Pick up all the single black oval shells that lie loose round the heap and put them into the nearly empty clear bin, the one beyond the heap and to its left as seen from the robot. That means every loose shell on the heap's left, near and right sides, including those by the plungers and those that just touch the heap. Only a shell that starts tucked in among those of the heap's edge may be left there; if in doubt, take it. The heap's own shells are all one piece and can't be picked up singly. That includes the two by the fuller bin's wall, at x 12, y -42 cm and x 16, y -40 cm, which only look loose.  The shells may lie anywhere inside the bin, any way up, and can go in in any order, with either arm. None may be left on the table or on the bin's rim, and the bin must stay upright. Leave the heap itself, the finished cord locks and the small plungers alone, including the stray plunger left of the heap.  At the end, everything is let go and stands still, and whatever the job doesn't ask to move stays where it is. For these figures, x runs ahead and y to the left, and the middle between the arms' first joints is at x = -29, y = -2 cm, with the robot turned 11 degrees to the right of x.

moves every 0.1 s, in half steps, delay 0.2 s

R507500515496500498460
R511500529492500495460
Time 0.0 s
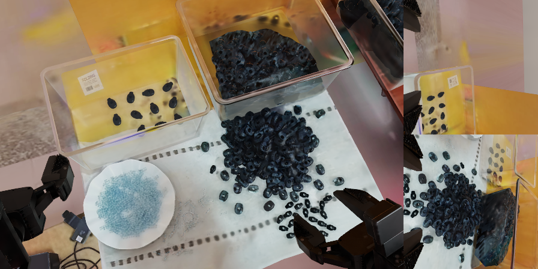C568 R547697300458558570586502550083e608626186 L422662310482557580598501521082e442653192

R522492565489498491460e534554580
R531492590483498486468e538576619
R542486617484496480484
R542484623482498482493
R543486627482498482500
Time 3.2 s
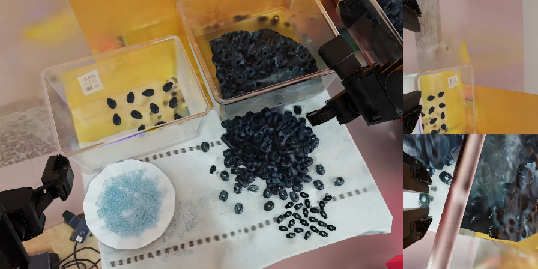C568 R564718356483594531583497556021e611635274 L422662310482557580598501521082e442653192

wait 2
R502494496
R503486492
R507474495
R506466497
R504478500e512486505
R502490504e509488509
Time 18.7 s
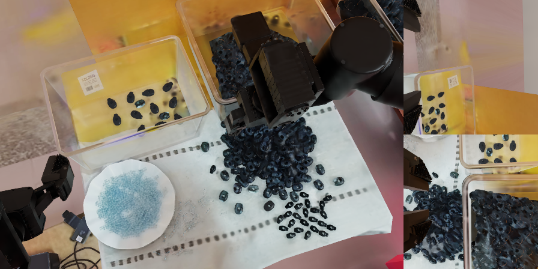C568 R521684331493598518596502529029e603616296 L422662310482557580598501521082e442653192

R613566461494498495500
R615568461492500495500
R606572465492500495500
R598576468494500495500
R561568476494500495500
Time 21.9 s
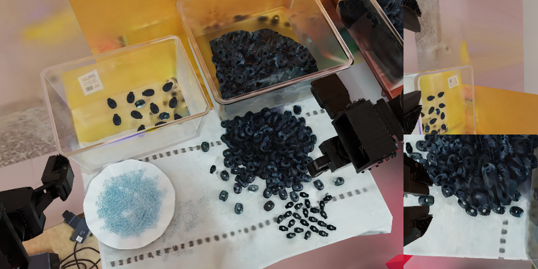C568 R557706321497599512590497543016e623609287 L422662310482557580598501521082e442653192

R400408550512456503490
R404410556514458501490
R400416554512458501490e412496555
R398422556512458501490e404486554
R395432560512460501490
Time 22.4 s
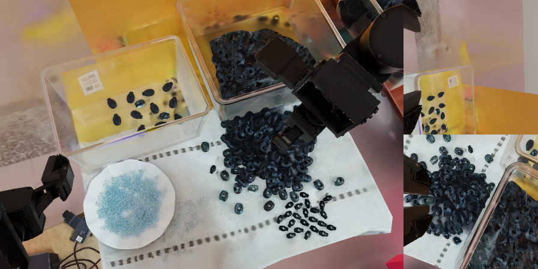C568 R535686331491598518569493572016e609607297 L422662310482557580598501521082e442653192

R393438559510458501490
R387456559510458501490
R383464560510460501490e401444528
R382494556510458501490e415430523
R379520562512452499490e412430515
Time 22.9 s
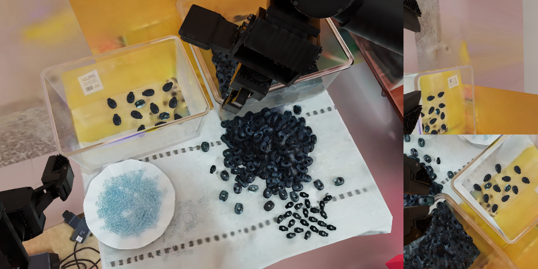C568 R508673345482596522538486592016e582602308 L422662310482557580598501521082e442653192

R394564557512448497490e419460506
R412594553513446495490e424496496
R450620535511454493490
R465626531510460497490
R471626523506464497490
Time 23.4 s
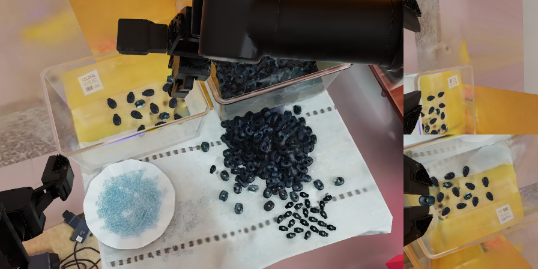C568 R480685358472593522498477597016e563595310 L422662310482557580598501521082e442653192

R475622524506470497490
R484590522504486498490
R496564516
R501528514500504498514
R504510504500502498512
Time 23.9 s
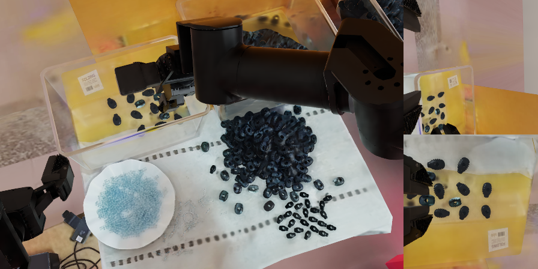C568 R471712363467592519473471592016e549609303 L422662310482557580598501521082e442653192

R504500504500500500509
hold
hold
hold
hold
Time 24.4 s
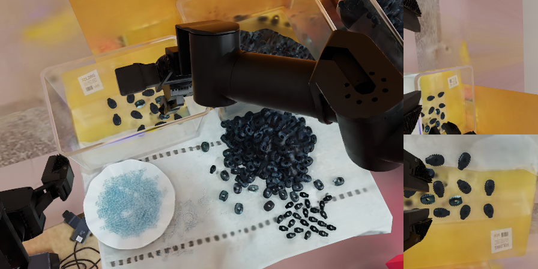C568 R471714364468593519473472592026e546610301 L422662310482557580598501521082e442653192

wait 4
R504482496
R511466493
R517428488500500498500
R523404476
R525382472500498496500
R531380469499498494500
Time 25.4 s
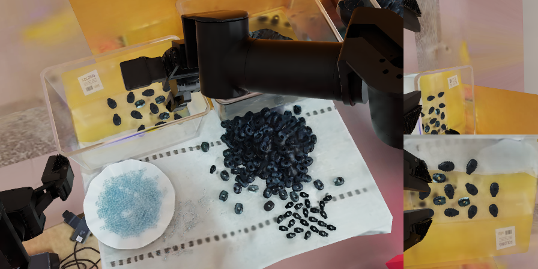C568 R477705362470593519474473593026e555604306 L422662310482557580598501521082e442653192

R538382464499498494500e563440516
R550388465499498492500e567446511
R565412450497498494500
R580428448499498494500
R600468442499498492500
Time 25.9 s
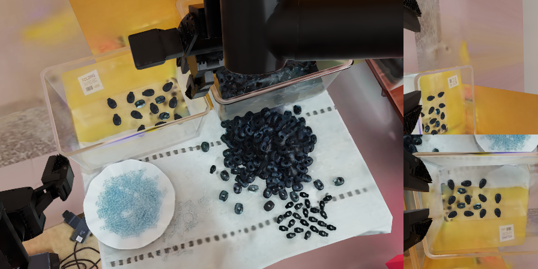C568 R490678355476596517473477593026e573588311 L422662310482557580598501521082e442653192

R603494438499498492500
R609522437497500492500
R605530440497498492500
R603544438497498492500
R602550442497498492500e576526468
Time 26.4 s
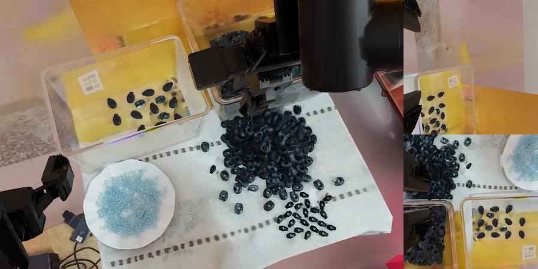C568 R519674340483597515471481594026e598583307 L422662310482557580598501521082e442653192

R603558440497500490500e572530463
R601562436495500489500
R597564440495498491500
R596566444495500491500
R596570442495500491500
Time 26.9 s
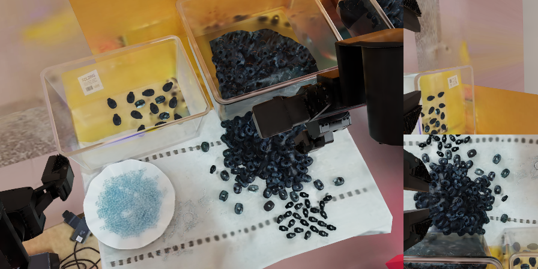C568 R542687328490599514470484594026e614587300 L422662310482557580598501521082e442653192

R594572441495500491500
R586576444495500491500
R575578451495500491500
R547564471497502494500
R522552486e496526498
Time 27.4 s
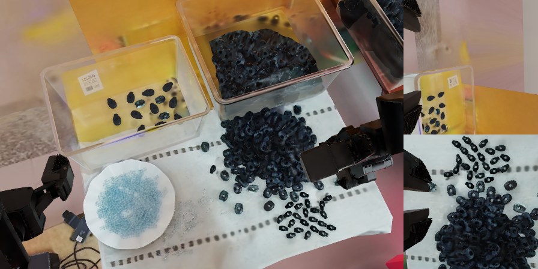C568 R565704316497599511469488594026e626591290 L422662310482557580598501521082e442653192

R502526496e496520500
R500508496
hold
hold
hold
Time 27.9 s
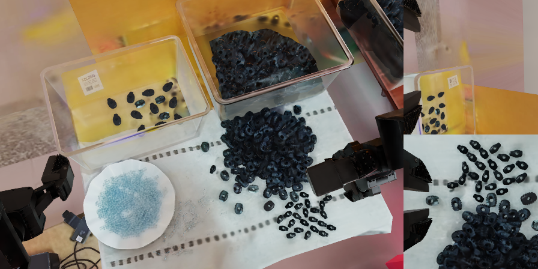C568 R570713313499599510470490595026e626595289 L422662310482557580598501521082e442653192

hold
R502516502500498500500
R504530504
R506532503
R504524500
R502516500
R500512500
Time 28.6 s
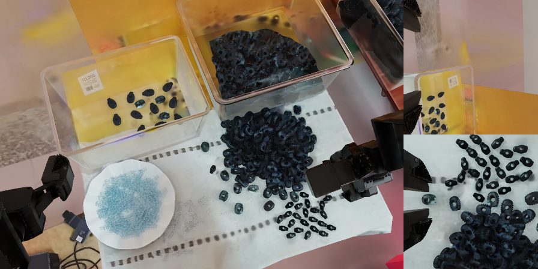C568 R570717314499599511469490594026e625596290 L422662310482557580598501521082e442653192

R500506500500498500474
R500502500500498500474
R500500500500500500482
R500500500498500500484
R500500500498500500484
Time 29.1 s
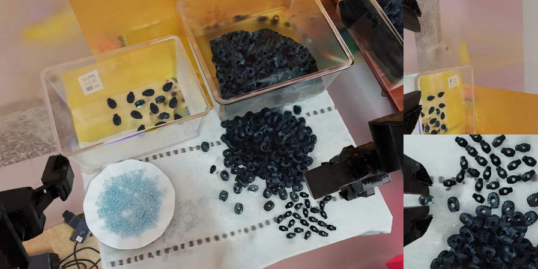C568 R570719314499599511468490594017e624597290 L422662310482557580598501521082e442653192

R500500500500500500484
hold
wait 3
R500482500
R500464500500502500490
R475436511499518506490
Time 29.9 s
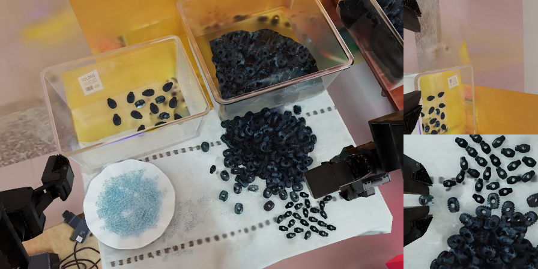C568 R570718314499600510468490594017e624597290 L422662310482557580598501521082e442653192

R448418521497530510490
R413414545501534514490
R394424551501536514490
R388434557501538514490
R390438557501538514490
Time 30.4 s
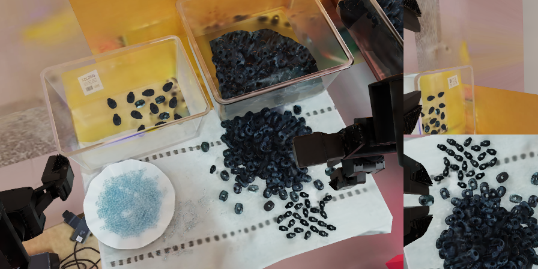C568 R559702316495600506491493599017e622594293 L422662310482557580598501521082e442653192

R392442555499540514490
R392446555499540514490
R390450555499542514490
R390452553497542514490
R392460553495542512490
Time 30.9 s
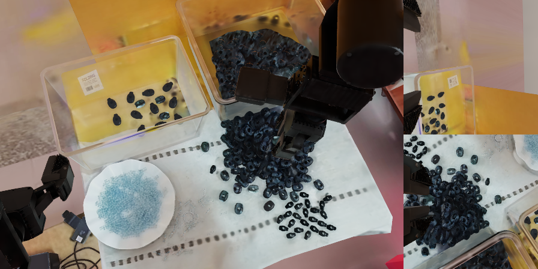C568 R530688327486599507526496597017e603599303 L422662310482557580598501521082e442653192

R390462557497542512490
R390468557497540512490
R390476555497540512490e420484514
R390494553497542512490
R390508553497542512490
